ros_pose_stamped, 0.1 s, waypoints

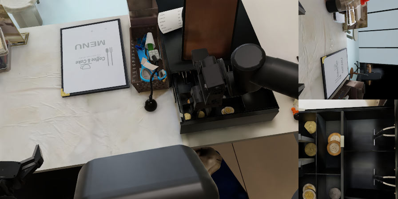R 396 -212 60, 0 0 -100, 0 -100 0, 30. L 338 317 146, 95 -15 -27, -15 -99 0, 107. Camera 7 -9 891, 48 -5 -88, -14 -99 -2
right_pose: {position: {x: 0.3958, y: -0.2123, z: 0.0602}, orientation: {x: 1.000, y: 0.002, z: 0.001, w: 0.002}}
right_gripper: {position: 0.0302}
left_pose: {position: {x: 0.3375, y: 0.3175, z: 0.1457}, orientation: {x: 0.794, y: -0.060, z: 0.604, w: 0.047}}
left_gripper: {position: 0.1066}

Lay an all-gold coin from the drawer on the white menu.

right_pose: {position: {x: 0.3967, y: -0.2102, z: 0.0619}, orientation: {x: 1.000, y: 0.003, z: 0.008, w: -0.001}}
right_gripper: {position: 0.0329}
left_pose: {position: {x: 0.3381, y: 0.3173, z: 0.1458}, orientation: {x: 0.794, y: -0.060, z: 0.604, w: 0.047}}
